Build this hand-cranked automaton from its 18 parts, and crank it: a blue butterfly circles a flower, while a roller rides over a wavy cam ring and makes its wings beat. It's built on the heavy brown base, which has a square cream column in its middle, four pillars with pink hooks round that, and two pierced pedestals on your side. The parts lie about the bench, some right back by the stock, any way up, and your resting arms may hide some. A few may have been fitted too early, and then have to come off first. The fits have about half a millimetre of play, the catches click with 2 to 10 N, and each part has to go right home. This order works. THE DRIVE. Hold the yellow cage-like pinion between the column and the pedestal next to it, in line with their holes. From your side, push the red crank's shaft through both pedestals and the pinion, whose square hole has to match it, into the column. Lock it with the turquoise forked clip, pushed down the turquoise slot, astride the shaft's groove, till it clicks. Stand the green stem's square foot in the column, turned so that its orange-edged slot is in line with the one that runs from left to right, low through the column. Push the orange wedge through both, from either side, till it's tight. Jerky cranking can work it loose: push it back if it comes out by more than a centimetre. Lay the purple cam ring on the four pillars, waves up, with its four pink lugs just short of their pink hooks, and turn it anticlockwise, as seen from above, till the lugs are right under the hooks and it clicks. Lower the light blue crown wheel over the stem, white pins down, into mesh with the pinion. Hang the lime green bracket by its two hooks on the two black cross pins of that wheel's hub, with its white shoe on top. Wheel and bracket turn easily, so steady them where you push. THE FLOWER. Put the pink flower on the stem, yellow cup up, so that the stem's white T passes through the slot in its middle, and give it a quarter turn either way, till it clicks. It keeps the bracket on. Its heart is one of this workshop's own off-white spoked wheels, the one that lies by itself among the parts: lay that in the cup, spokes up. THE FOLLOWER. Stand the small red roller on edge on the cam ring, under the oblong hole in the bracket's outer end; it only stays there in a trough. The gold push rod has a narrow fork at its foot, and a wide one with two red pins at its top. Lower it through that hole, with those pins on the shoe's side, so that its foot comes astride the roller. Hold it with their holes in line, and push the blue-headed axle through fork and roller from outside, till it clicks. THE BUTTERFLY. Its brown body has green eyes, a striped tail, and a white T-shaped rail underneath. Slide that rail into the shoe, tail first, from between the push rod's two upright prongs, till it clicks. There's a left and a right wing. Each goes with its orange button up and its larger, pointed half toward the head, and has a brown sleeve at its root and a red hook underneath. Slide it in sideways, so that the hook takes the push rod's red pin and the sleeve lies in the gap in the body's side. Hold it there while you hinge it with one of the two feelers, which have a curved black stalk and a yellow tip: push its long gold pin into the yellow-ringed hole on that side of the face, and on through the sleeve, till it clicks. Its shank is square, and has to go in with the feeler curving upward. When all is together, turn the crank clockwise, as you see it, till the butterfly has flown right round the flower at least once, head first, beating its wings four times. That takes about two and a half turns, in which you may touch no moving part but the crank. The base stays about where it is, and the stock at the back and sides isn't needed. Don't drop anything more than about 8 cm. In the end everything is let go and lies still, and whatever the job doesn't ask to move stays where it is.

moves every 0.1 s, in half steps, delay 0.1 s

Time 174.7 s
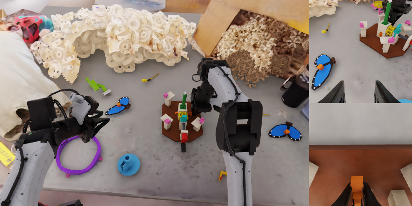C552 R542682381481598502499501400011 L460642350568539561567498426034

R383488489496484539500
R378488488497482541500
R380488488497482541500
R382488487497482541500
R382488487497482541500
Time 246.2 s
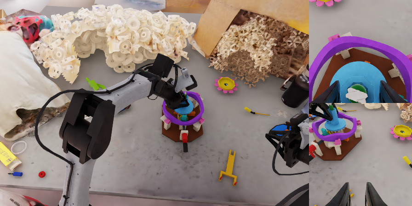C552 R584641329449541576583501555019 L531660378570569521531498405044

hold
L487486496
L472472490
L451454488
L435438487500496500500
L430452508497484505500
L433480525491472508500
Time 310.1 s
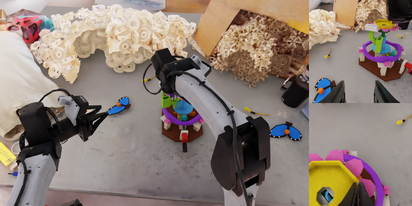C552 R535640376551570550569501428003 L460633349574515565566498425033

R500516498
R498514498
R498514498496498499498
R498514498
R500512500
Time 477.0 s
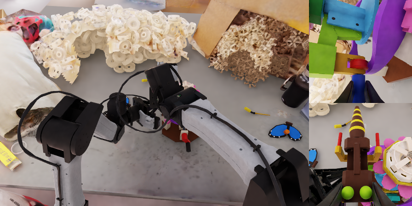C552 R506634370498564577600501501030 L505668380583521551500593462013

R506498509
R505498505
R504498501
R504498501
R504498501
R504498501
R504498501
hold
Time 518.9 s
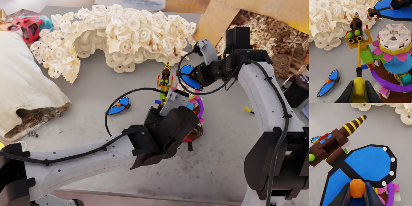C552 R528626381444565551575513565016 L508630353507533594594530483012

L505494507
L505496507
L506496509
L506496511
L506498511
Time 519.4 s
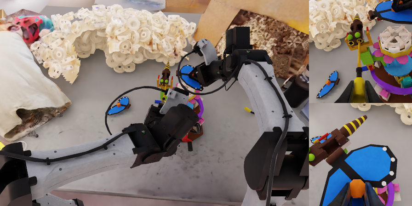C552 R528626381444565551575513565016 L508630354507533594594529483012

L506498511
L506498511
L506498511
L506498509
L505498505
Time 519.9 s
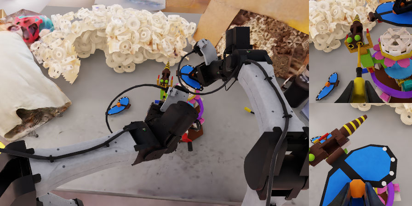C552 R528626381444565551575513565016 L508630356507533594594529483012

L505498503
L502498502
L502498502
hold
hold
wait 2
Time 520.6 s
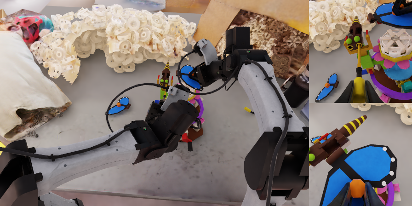C552 R528626381444565551575513565016 L509629356507533594594529483012

hold
R494502501500500498490
R490504502499498496490
R486508502499498494490
R487510504498498490490
R484514503498498488490
R482516503498498488490
R486518502498498490490
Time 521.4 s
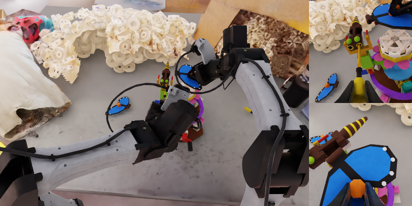C552 R527627382445567551574511566016 L509629356507533594594529483012

R490518502498500490490
R492518501499500492490
R494516501501500492490
R494518501499500494490
R494520501
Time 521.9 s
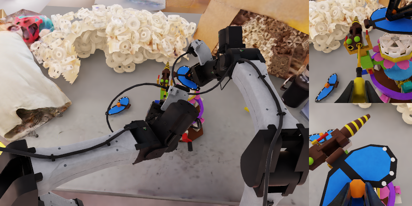C552 R526628382447568550574509566016 L509629356507533594594529483012

R494522501
R492524501
R494524501
R494520501
R494518501
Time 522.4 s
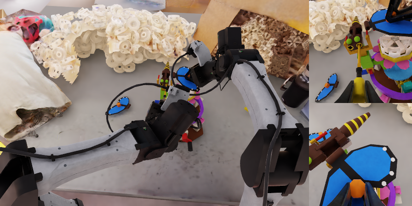C552 R526629382447568550574509566016 L509629356507533594594529483012

R494518499
R494518499
R496514499
R498504500
hold
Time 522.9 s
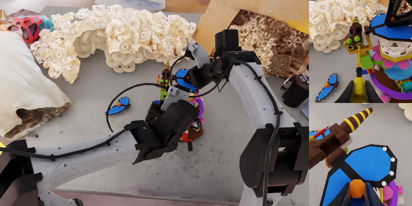C552 R525632382448570549574509566016 L509629356507533594594529483012

hold
hold
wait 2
R498500498502498500508
R496502499
R494502499
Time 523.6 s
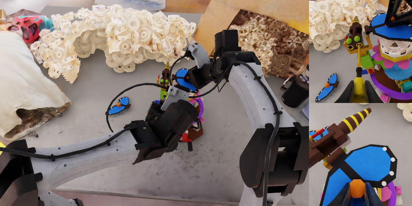C552 R525632383448569551574507566017 L509629356507533594594529483012

R491504497
R489502498
R489502498
R492502499
R494502501
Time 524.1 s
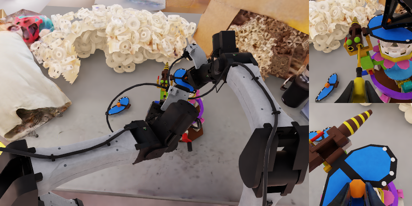C552 R523632383448569550574507567017 L509629356507533594594529483012

R494502503
R495502505
R493502505
R491502506
R488500504
R487500504496504503500
R485500505
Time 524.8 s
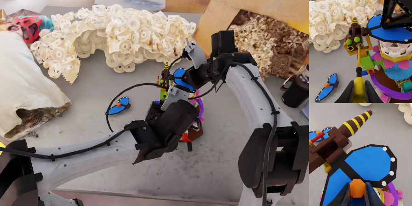C552 R523633383448569551574506567017 L509629356507533594594529483012

R484500503
R482500503498504500500
R482498501
R482498501500504498500
R482498501
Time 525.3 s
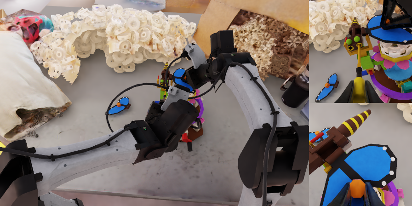C552 R523633383450570551576506565016 L509629356507533594594529483012

R482498501500504500500
R482498499
R480498499498504500500
R480498499500504500500
R480498499500504502500
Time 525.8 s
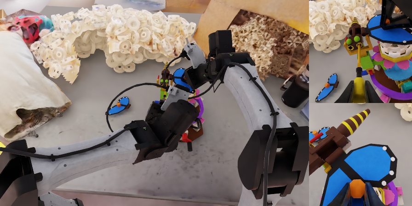C552 R523632383453571552578505563016 L509629356507533594594529483012

R480498499500504502500
R480498499500504502500
R477498498
R478498500500504502500
R478498500
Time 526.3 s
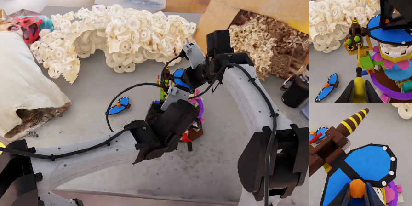C552 R522632382456572554580504560016 L509629356507533594594529483012

R478498500
R478498500
R478498500
R478498500
R478498500
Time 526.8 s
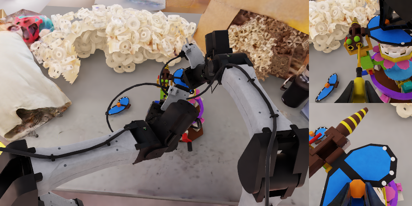C552 R522632382457572554581504559016 L509629356507533594594529483012

R480498501
R480498501
R478498502
R482498501
R484498503
R484498503
R486498502
R486498502499496504500
R486498502499494504500
R486498502499494504500
R488498502499494504500
R488498504499494504500
R490498504499492504500
R490498504499492504500
R492498503501492506500
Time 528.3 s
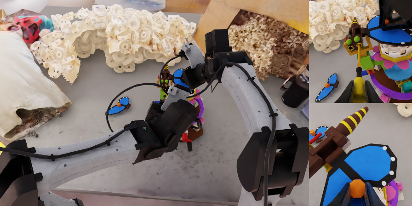C552 R522632382456573552580505560016 L509629356507533594594529483012

R492498501501494506500
R492498501501494506500
R494498503501494504500
R496498503501494504500
R506498501
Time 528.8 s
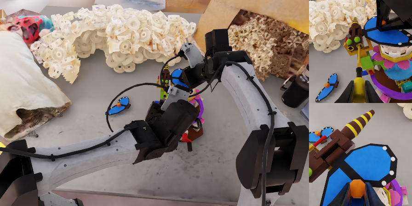C552 R520632383451571550577508564016 L509629356507533594594529483012

R512498500500500498500
R512498500
R514498500
R514498498498500498500
R514498498
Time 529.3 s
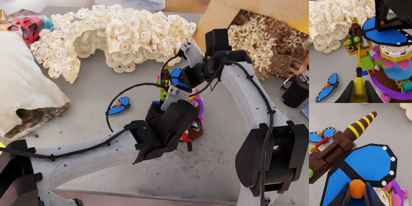C552 R520632383450571550576508565016 L509629356507533594594529483012

R512498498
R512498498498500498500
R512498498
R510498500498500500500
R510498500
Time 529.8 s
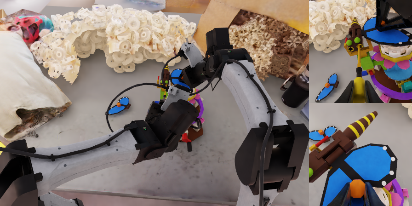C552 R520632382450572548575509566016 L509629356507533594594529483012

R511498502500498500500
R511498502
R506498501
R504498501
hold
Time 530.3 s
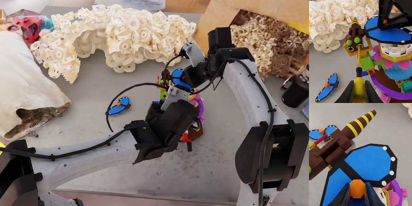C552 R521632382449572547574509567016 L509629356507533594594529483012

hold
R500500500 L504500499
R498500498 L506500497
L508500499
R496500499500502500500 L506500499
R496502499 L506500501
R496502499502504500500 L506500501500496500490
R496502499 L507500503
R496502499 L507500503
R497500496 L507500503500494500490
R497500494500506500500 L507500503500494500490
R497500494 L506500501500494502490
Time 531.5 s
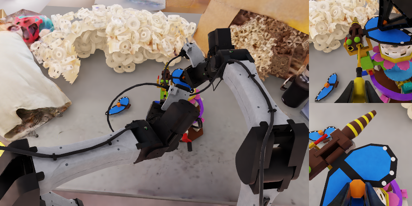C552 R521633383449571548575509566016 L509629357506533594594529484012

R497500494 L504500499
R497500494
R495500495502504498500
R495500495
R495500495
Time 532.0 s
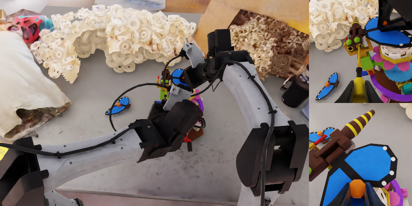C552 R521633382450571550577509564016 L510630357504533594594530486012

R495500497500502498500
R495500497
R495500497500502498500
R495500497
R497500496500502498500
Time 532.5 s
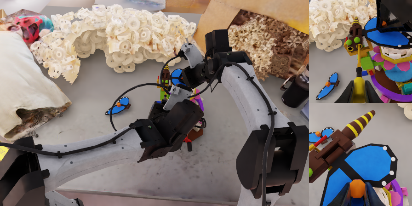C552 R520632382452572551578507563016 L510630357504533594595530486012

R497500496499502496500
R495500497
R497500496497502496500
hold
hold
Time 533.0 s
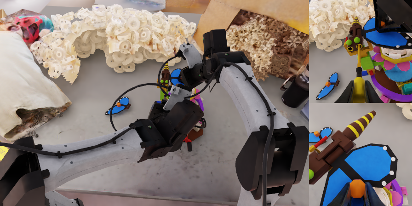C552 R520632382454572552579506562016 L510630357503533594594530486012

hold
hold
L499498506500500500507
L498498511
L498500512
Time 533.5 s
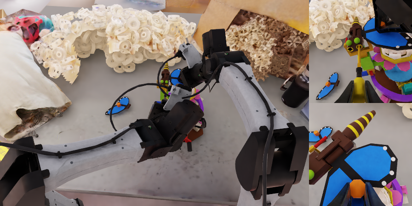C552 R520632382455573551579506561017 L510630357503533594594530486012

L502498512
L502498514
L501498516
L501500516
L503500516
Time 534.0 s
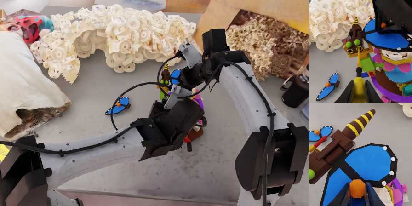C552 R520632381455573551579506561017 L510630358503533594594530486012

L503498516
L503498516
L502500514
L502498514
L502500514
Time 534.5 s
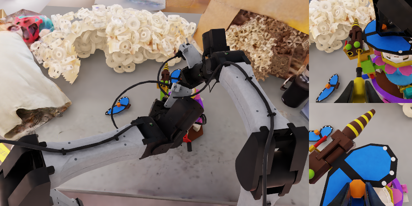C552 R520632381455573551579506561017 L510630359503533594594530487012

L503498516
L502500514
L502498512
L502498510
L501498508
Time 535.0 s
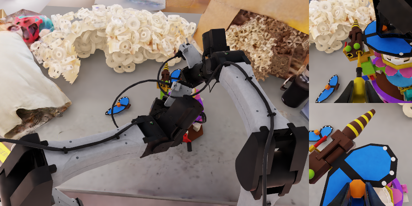C552 R520632382455573551579506561017 L510630360503533594594530487012

L501500508
L501498508
L501500506
L501500504
hold
hold
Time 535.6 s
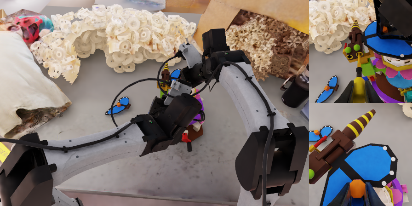C552 R520632382455573551579506561017 L510630361504533594594530486012

L503500504
L503500506
L501500508
L502500510
L504500510
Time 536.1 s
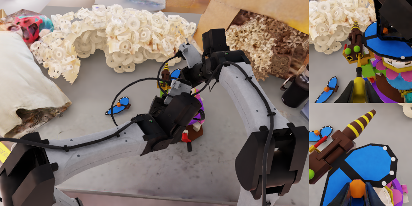C552 R520632382455573551579506561017 L510630362504533594594530486012

L504500512
L504498512
L504498512
L504498512
L504500512
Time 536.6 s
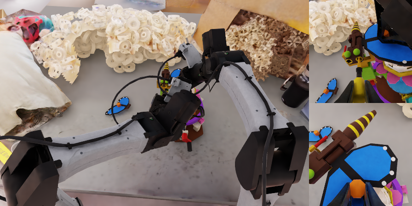C552 R520632382455573551579506561017 L511630364504533594594530486012

L503500508
L503500504
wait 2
L502498502
L501498504
L501500506
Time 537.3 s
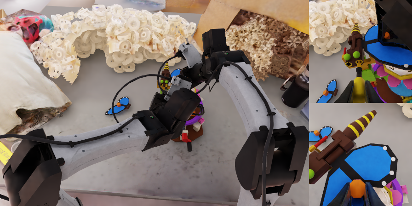C552 R520632382455573551579506561017 L511630366504533594595529486012

L501500506
L501500506
L501500506
L501500506
L501500508
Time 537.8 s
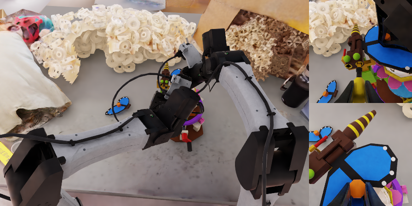C552 R520632382455573551579506561017 L511630367504533594594530486012

L501500508502502498500
L499500508
L499502508
L501502508
R497502496 L499500506
